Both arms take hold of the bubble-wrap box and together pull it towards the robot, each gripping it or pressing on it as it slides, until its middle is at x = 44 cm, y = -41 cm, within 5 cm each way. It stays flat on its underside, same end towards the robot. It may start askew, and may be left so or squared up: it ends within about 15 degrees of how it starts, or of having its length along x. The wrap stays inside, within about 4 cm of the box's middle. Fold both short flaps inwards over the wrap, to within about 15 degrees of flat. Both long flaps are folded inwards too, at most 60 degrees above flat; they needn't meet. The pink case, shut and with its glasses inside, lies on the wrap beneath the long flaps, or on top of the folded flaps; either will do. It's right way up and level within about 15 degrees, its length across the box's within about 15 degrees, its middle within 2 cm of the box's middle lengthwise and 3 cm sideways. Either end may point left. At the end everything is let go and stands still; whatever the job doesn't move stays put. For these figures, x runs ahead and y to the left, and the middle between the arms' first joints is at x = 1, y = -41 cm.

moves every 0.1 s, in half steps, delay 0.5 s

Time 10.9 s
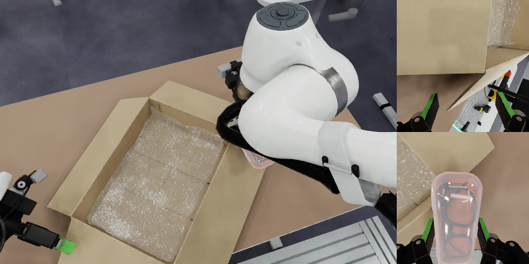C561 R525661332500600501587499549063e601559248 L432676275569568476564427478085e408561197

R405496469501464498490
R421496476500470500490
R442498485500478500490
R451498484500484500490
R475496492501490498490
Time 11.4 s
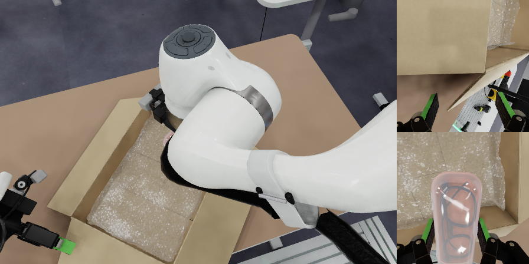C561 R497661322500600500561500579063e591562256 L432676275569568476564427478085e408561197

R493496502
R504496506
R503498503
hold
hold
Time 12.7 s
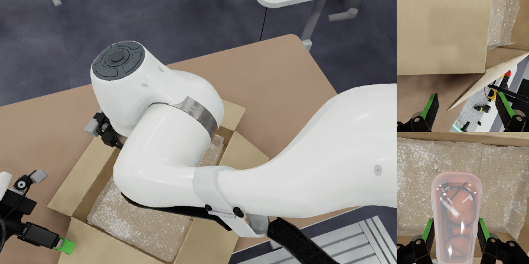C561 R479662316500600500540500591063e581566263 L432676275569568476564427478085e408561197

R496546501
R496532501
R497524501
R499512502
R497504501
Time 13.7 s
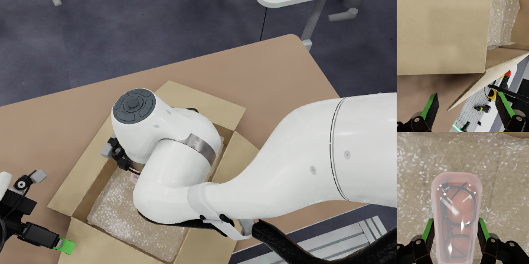C561 R479686316500600500540500592063e575570269 L432676275569568476564427478085e408561197

R500500500500502500522
R500496500500500500522
R500492500500500500516
R500474500500500500507
R503458499
R506422500492502504500
R510400503484504510500
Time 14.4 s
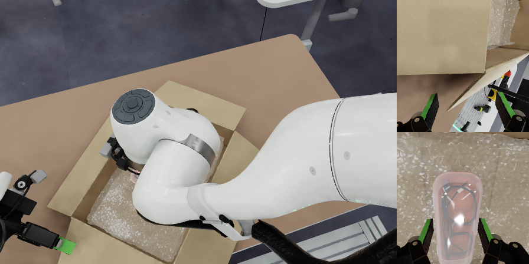C561 R479686316500600500541500591077e576570268 L432676275569568476564427478085e408561197

R525390527475506519500
R537400542467508525500
R555436569462510526500
R565462584460510525500
R569496592460508525500
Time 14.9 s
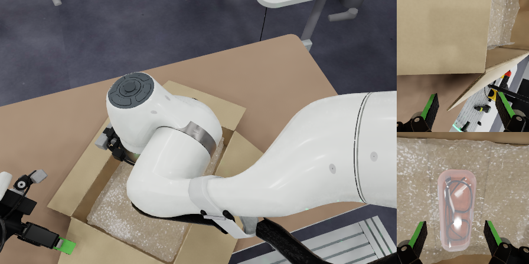C561 R479671317496600496543505590084e580568267 L432676275569568476564427478085e408561197

R566512595462508526500
R564520595463508524500
R564518595460508525500
R566516595458506524500
R565518597461506523500
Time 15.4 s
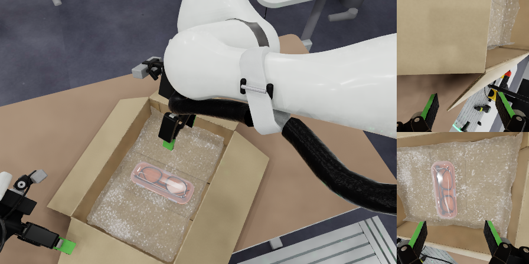C561 R494655337473590467546543578084e588568273 L432676275569568476564427478085e408561197

R547532574467504519500
R531544554471502518500
R509542524482502511500
R503530511492502506500
R498504499
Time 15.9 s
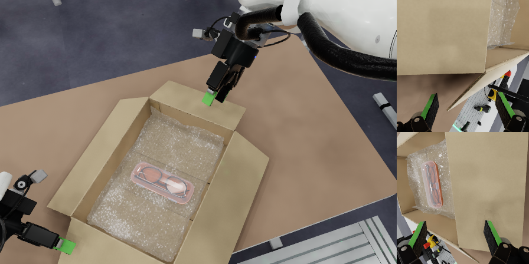C561 R513662363452565441539576553084e591581296 L432676275569568476564427478085e408561197

R496494499
hold
hold
hold
R494504492 L510510495
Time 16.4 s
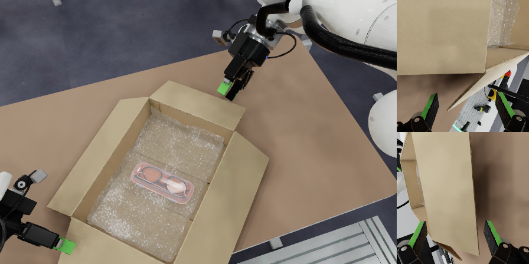C561 R518672370446552434533585540084e593596311 L432676275569568476564427478085e408561197

R489512484 L521520492
R476514471 L538520487502502501500
R469510465 L545512483
R477502474 L533502488
R488500486 L515500492
R498488499 L501488490
R501480504 L495478484
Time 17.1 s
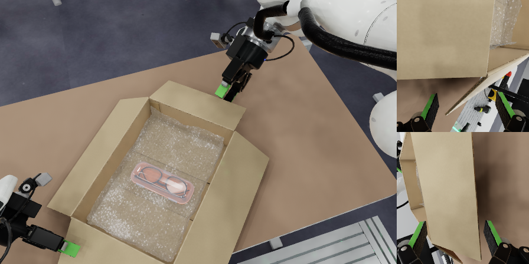C561 R516674367446552434533586540084e592595310 L436679273569568475564427478085e409561196

R503456509 L490462473
R505440510 L487454470
R501428503 L490444473
R497426495 L492440479
R488418477501500498500 L497430491
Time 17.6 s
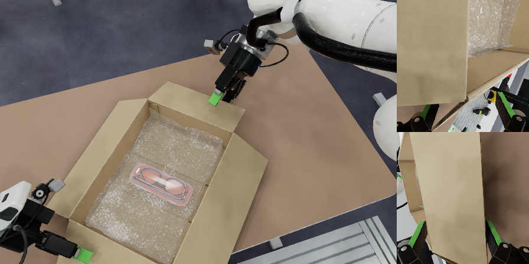C561 R513673364446552434533585541084e592592307 L441678270569568476564427477085e409560191

R484410465503500497500 L500424500
R472422443508500494500 L510420522
R466442430509500492500 L517422537499500504500
R461472420509500490500 L531432559
R464486417511500491500 L540442572
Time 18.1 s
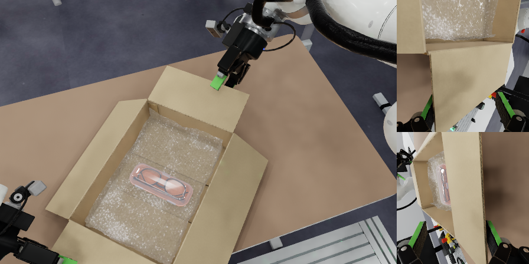C561 R513655364446553434534585541084e593586302 L438663265569568476564427477085e407560179

R463508414511502491500 L547472583
R462520412511502491500 L552488584499500502500
R463546419511500491500 L555518581
R469562429513502492500 L552538578
R478574451511502491500 L539564561
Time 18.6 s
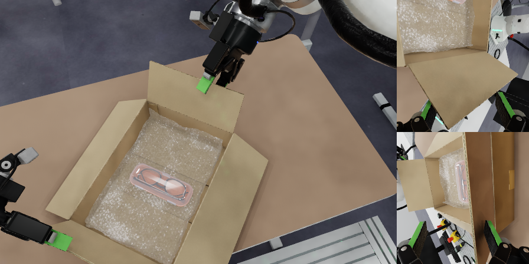C561 R504641346451562439539578548084e592573287 L444644277568569476565428477085e408560180

R486574466511500491500 L531574546501500503500
R492556487506500496500 L517560525
R496542494 L510542514
R504498501 L498500508
R508464502499498502500 L494470504499500496500
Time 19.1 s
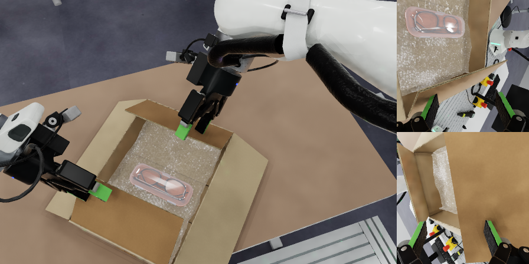C561 R495653326456572446546569556084e592566273 L457651297567570476566429477085e413561199

R537448508499494502500 L472460514498502493500
R567460514497494501500 L452476524496502492500
R600480522495492503500 L428504542495504490500
R616488525495490503500 L414516550496506488500
R620506525495488503500 L404524557494506485500
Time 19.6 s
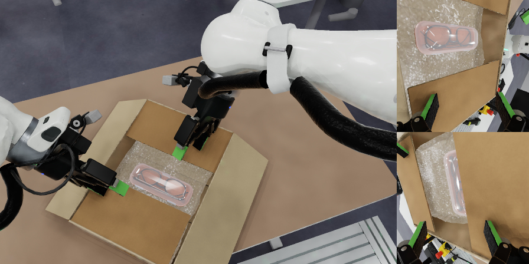C561 R495658324458574448546567558084e592565271 L459658300567570476566429477085e415564209

R614524525495488503500 L404524555494506485500
R591560517495490503500 L421542550494506487500
R570582517497490503500 L433560543494506487500
R539588509497492503500 L462570527496506488500
R519578506497494503500 L478566516497504491500
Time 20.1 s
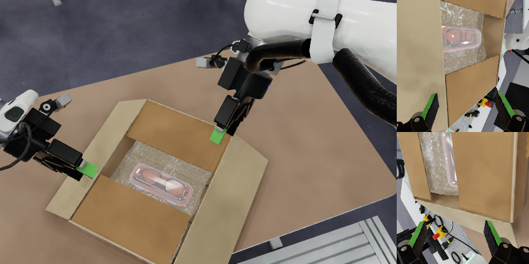C561 R520653330461572443541569559084e597564270 L439659311573562471558422478085e412570223

R505554504 L494544506
R501540503 L499528504
R499516502 L501510504
R500504500 L501504503
hold
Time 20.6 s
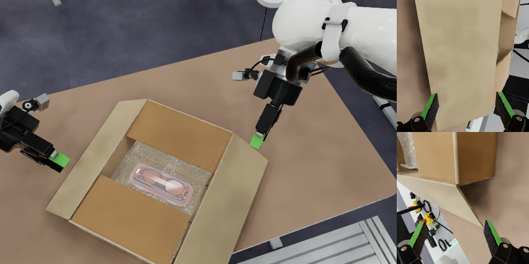C561 R537672333464569437534573559084e598567277 L424675319578552465548415479085e406585243

hold
hold
hold
hold
R497504491500498500500 L504504495
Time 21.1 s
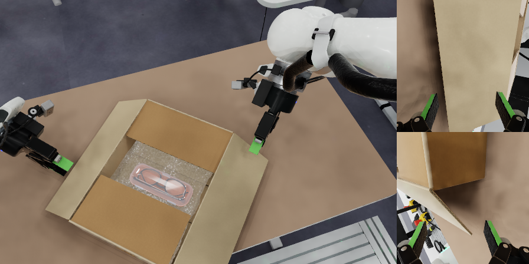C561 R537677333464569437534573560084e597568280 L424679320578552465548415479085e406588245

R493510483 L508508490
R486516466 L521512482
R480518458 L529514476
R480510460 L530510478
R483502469 L524504485
R491498482 L513500492
R494502487 L508500494
R503492490 L500492500
R511480491 L492484504
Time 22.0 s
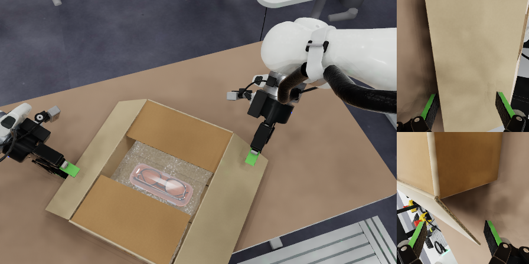C561 R534680325465569436533573560084e597567278 L429681315578552464548415479085e407586244

R522462490 L483462507
R527456488 L474446508
R523452488 L477432507
R518448489 L482432505
R511438493 L494422498
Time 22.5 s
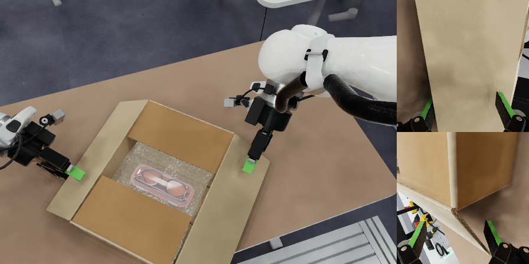C561 R533678322465569436533573560084e597565273 L430680315578552465548415479085e408584242

R505430497 L502410494
R492424504 L521404486501500504500
R480426508 L538408479504500508500
R459428516 L563426468504502512500
R442430523501500498500 L575442464505500516500
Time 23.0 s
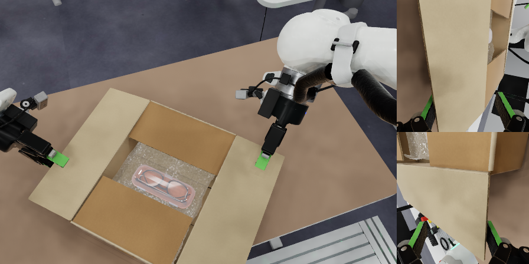C561 R539665320464569437533573560084e600562265 L426663317578552465548415479085e407580237

R423444530 L585468458507500517500
R414458533 L588482455508500515500
R408486531500500500500 L591506454506498515500
R408500529 L592522456507498517500
R412522526 L583544460507500517500
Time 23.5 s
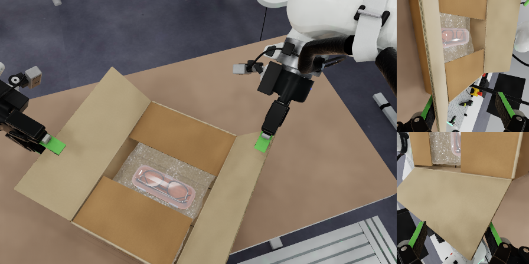C561 R531645323465570437533572561084e600562264 L438640312573559467554419476085e410570223

R420538524501502498500 L571554464508500515500
R443542519 L543550478504500508500
R463532511 L528538486
R490492511 L503496497
R501464515 L492466504
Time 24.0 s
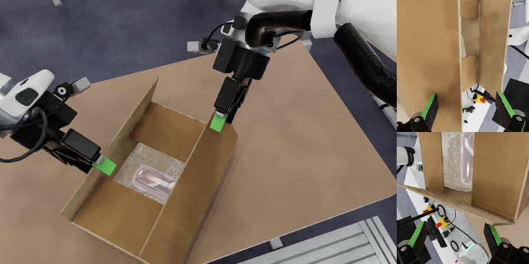C561 R508642330466571438534571562084e594566274 L463641301564572471565430471085e415563206

R519430533 L467426512
R531414548 L448410519
R535414560 L438412524
R531424561 L442422523
R518452542 L458450518
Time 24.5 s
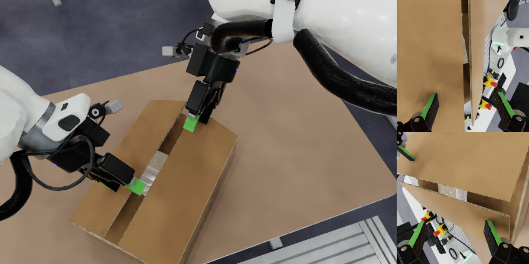C561 R500645334466571439534570562084e589571282 L469646298562574473567433469085e416562203

R512470527 L473468512
R503490509 L491490503
R501496504
hold
hold
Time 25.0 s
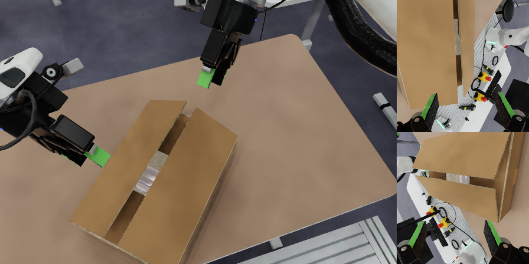C561 R508625347465571439534571562084e590573287 L455624304562574473567433469085e414562203

hold
hold
hold
hold
hold
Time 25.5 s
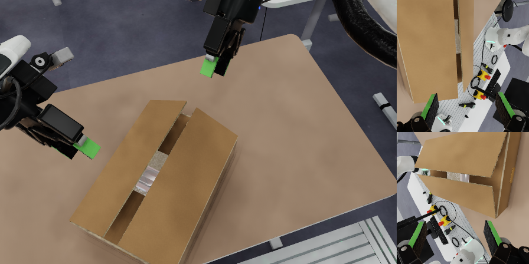C561 R508623348466571438534570562084e590575289 L454623304561574472567433469085e414562204

hold
hold
hold
hold
hold
